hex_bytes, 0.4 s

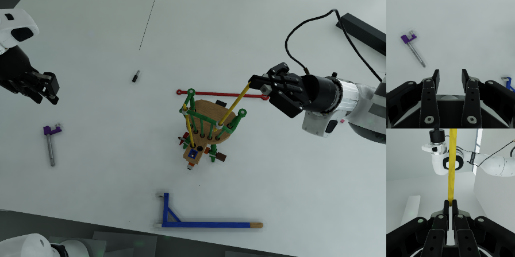R 127 322 264, -95 -31 -3, 5 -4 -100, 7. L -370 444 306, 0 100 0, 100 0 -9, 40. Camera 756, 1 89 45, 100 -1 0

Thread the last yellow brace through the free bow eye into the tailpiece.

8897FF805800800800FFF8008008008008008008BE
